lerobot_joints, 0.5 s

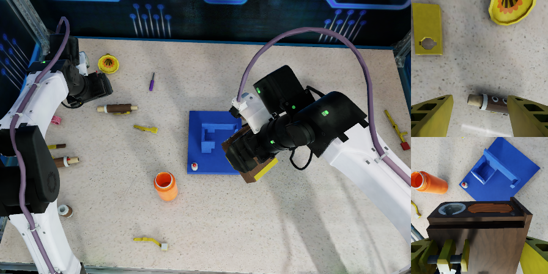R joints 36 99 96 -66 -11 -5, 306 -51 207, 18 37 -91, 69 -71 -16, 76. L joints 7 124 99 -41 4 -15, 513 358 70, 41 0 -91, 33 -93 15, 57. Camera 34 34 826, 43 1 -90, 4 -100 1
{"right_j1.pos": 35.7, "right_j2.pos": 98.6, "right_j3.pos": 96.1, "right_j4.pos": -65.6, "right_j5.pos": -10.9, "right_j6.pos": -4.7, "right_grip.pos": 82, "left_j1.pos": 7.3, "left_j2.pos": 124.1, "left_j3.pos": 99.4, "left_j4.pos": -40.9, "left_j5.pos": 3.6, "left_j6.pos": -15.3, "left_grip.pos": 61}

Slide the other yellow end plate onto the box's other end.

{"right_j1.pos": 35.7, "right_j2.pos": 98.5, "right_j3.pos": 95.2, "right_j4.pos": -70.2, "right_j5.pos": -11.0, "right_j6.pos": -4.7, "right_grip.pos": 38, "left_j1.pos": 13.1, "left_j2.pos": 124.8, "left_j3.pos": 98.7, "left_j4.pos": -33.8, "left_j5.pos": -2.7, "left_j6.pos": -7.0, "left_grip.pos": 62}
